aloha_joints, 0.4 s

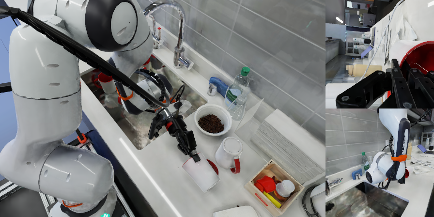R joints 38 29 -16 -138 -55 97 68, 349 -111 109, -14 -98 -13, -9 15 -99, 8. Camera 90 -270 805, 34 47 -82, 81 -59 0
[0.662, 0.513, -0.275, -2.414, -0.960, 1.690, 1.185, 0.10]

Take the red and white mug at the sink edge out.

[0.657, 0.598, -0.270, -2.377, -0.947, 1.730, 1.211, 0.04]
